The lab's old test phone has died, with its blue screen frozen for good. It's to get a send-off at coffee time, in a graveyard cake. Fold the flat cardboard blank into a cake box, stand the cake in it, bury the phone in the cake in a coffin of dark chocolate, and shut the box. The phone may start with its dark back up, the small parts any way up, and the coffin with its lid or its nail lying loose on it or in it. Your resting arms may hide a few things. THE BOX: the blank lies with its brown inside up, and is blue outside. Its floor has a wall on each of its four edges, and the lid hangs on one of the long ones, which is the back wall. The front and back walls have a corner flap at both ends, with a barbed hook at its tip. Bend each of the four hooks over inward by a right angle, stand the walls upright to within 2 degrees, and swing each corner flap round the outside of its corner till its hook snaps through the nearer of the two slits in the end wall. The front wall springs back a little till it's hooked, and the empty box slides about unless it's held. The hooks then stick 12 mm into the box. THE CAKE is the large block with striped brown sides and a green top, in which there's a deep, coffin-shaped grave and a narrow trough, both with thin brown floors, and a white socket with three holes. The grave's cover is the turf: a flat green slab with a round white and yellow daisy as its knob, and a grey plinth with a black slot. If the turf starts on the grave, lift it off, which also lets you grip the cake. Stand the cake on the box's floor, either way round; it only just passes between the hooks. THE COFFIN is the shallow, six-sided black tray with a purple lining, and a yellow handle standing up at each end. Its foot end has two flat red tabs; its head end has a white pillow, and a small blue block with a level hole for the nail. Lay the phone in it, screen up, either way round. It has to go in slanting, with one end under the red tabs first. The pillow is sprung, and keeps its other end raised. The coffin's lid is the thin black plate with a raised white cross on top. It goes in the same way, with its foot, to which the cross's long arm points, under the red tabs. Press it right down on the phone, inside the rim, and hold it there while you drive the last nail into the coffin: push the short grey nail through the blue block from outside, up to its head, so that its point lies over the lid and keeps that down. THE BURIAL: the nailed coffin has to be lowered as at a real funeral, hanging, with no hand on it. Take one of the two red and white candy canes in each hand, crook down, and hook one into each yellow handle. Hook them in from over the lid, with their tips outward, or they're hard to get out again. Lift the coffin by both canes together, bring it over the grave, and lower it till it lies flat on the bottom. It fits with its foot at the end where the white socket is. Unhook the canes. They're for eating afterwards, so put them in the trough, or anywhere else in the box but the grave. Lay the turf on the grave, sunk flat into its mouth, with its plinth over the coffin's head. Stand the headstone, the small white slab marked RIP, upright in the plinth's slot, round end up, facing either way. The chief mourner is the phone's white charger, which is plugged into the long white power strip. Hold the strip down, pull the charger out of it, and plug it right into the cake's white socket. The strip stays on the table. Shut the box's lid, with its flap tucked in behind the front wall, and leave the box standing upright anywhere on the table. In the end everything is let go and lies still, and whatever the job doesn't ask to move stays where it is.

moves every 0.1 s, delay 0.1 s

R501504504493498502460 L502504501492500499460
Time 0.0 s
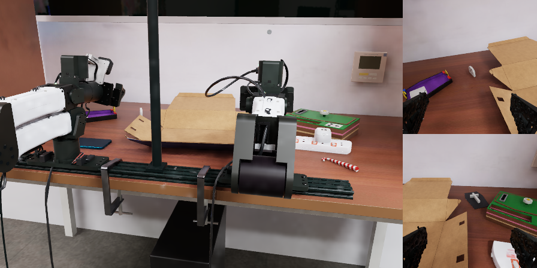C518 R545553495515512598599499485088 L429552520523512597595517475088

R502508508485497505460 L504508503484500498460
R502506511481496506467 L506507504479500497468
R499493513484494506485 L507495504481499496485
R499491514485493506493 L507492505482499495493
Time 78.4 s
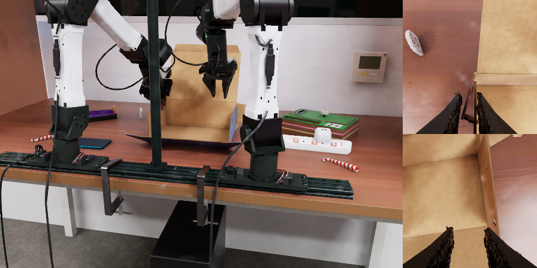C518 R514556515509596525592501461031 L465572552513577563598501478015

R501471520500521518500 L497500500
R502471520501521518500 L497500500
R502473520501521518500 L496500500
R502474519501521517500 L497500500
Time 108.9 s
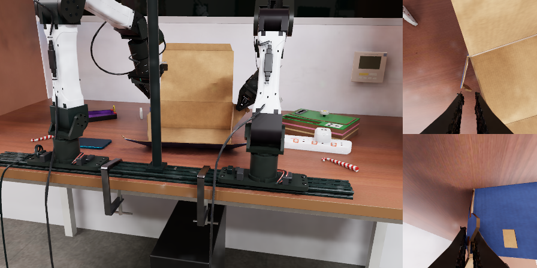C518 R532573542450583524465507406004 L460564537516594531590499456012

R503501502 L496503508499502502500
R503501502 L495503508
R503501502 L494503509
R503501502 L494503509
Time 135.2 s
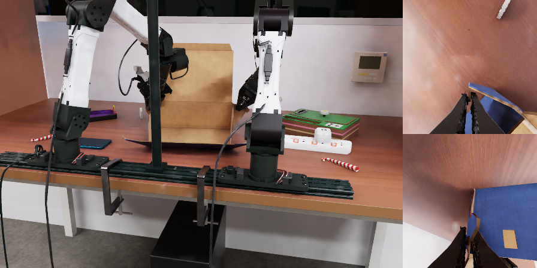C518 R532573542451583525466508406004 L454575542468587538577499564003

L500499502
L500499502
L500499502502500501518
L500499502502500501518
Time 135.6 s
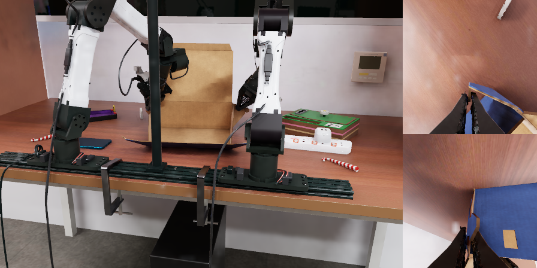C518 R532573542451583525466508406004 L454575542468586539576499565005

L501500501501501500512
L504502499498503499500
L504502499498503498500
L505502499497503498500
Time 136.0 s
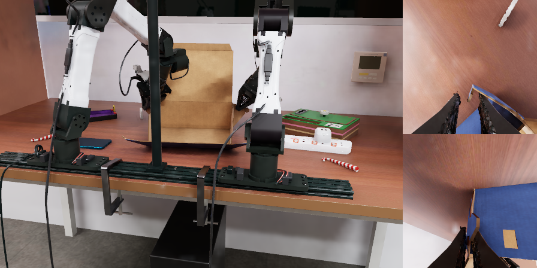C518 R532573542451584525466508406004 L453574543465584541574499567019

L505502498497504498500
L505502498497504498500
L505502498497504498500
L505502498497504498500
L505502498497504498500
L505502498497504498500
L505502498497504498500
L505502498497504498500
L505502498497503498500
L505502498497503498500
L505502498498503497500
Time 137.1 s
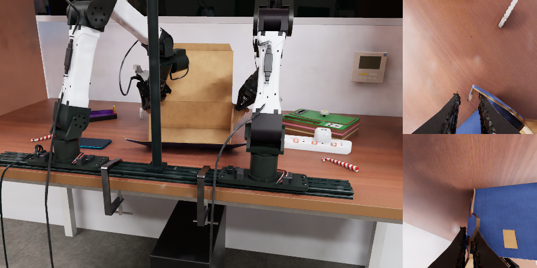C518 R532573542451584525466508406004 L453574543464584541575499566019

L505502498498503497500
L505502498497502498500
L505492497497502497500
L506482497498502497500
L507473497498502497500
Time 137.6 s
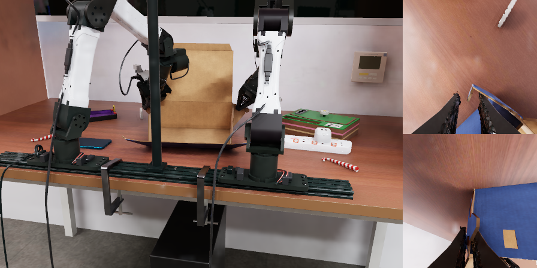C518 R532573542451584525466508406004 L453573543465585540575500566019

L506466498500502497500
L505473499501502497500
L504480500502501496500
L503485498502501497500
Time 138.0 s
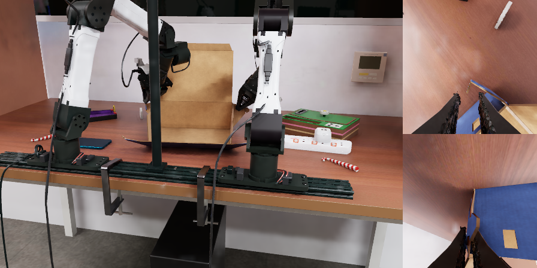C518 R532573542451584525466508406004 L454568542465585539576501566019

L503486498502501497500
L503486498502501497500
L502486499502501497500
L502486499502501497500
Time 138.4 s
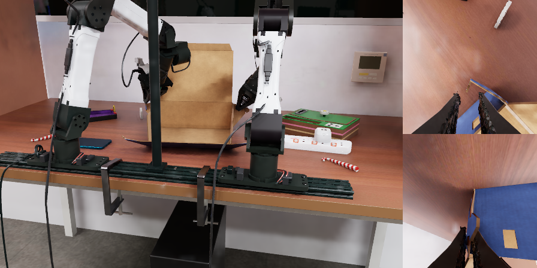C518 R532573542451584525466508406004 L454568542465585539576502565019

L502486499502501497500
L502486499502501497500
L502486499502501497500
L502487499502501497500
L501491499
L501496499
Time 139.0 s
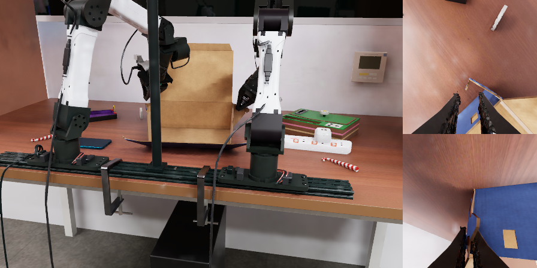C518 R532573542451584525466508406004 L455565542468585541576498565019

hold
hold
hold
L500494499500508501540
L500488499501516501540
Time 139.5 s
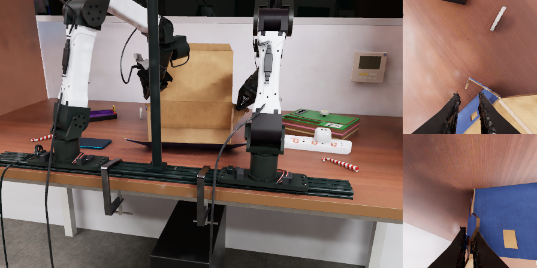C518 R532573542451584525466508406004 L455564542468586541577498564041

L499485497502522501540
L497489494501525503529
L496498493499526505516
L496504493498527506500
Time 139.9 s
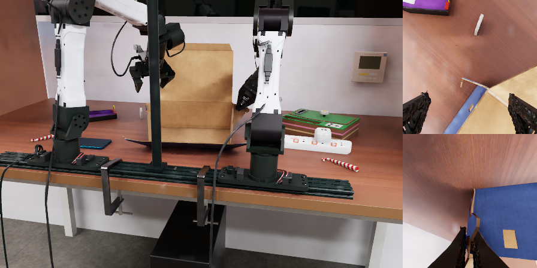C518 R532573542451584525466508406004 L456556542480583552588492548085

L496508493498527507500
L495508493499527506500
L493509495499527506500
L494510494499527506500
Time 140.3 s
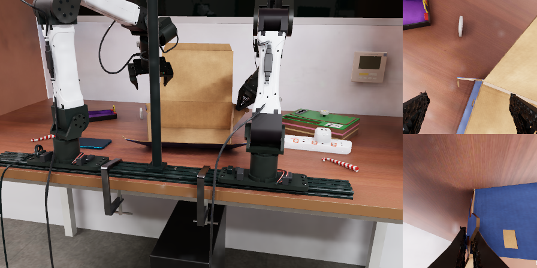C518 R532573542451584525466508406004 L457554541495580559598492519086

L495513494499527506500
L497515493499528506500
L497517493499528505500
L498517493499528505500
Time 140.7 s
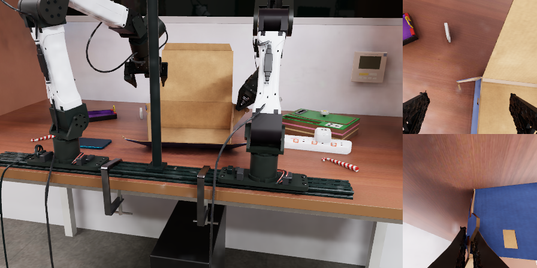C518 R532573542451584525466508406004 L457554541507578562600495496086

L499519493499528504500
L500520493499528504500
L500523492500529504500
L501523491500528503500
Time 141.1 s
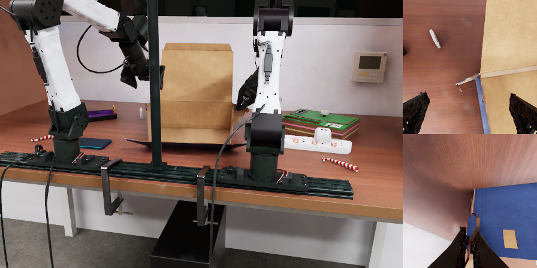C518 R532573542451584525466508406004 L456556541520577560596498471086

L501521491499522502500
L502519492499518502500
L502519493499515501500
L500520494499514501500
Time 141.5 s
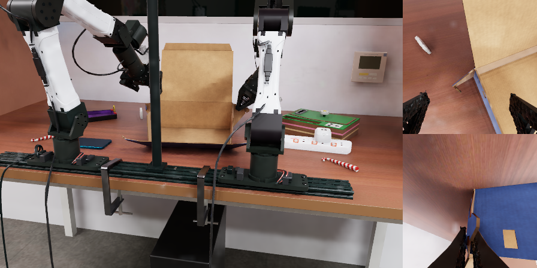C518 R532573542451584525466508406004 L457559540532576556587501450086

L499521494499513501500
L499520494498511500500
L499518494497508500500
L499516495497505500500
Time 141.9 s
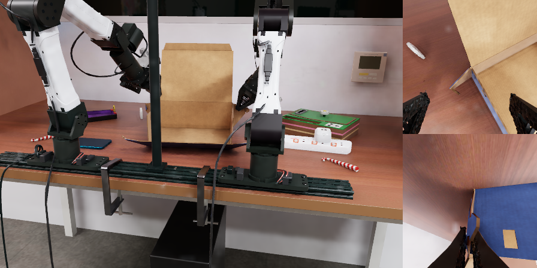C518 R532573542451584525466508406004 L457561539537576554581502441086

L498516495497503500500
L497516496497501500500
L496516496496500500500
L496515496496500500500
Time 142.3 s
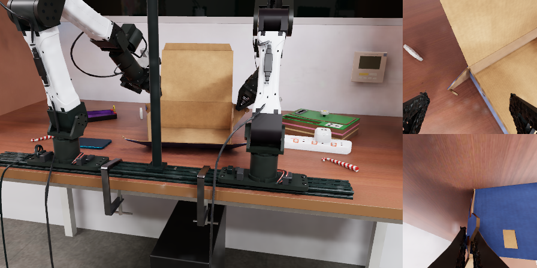C518 R532573542451584525466508406004 L458561539538575553580503439086

L496515496496500500500
L496515496496500500500
L496515497496500500500
L497515497496500500500
L498513497497500500500
L498513497497500500500
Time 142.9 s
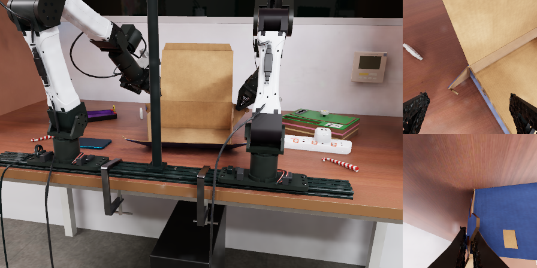C518 R532573542451584525466508406004 L457561539538576553580502440086

L498513497497500500500
L498512497
L498512498
L498512498
L498512498
L498512497
L498512497
L498512498
L498511498
L498511498
L498511498
L498511498
L498514497497500500500
L497517497496500500500
L497515497496500501500
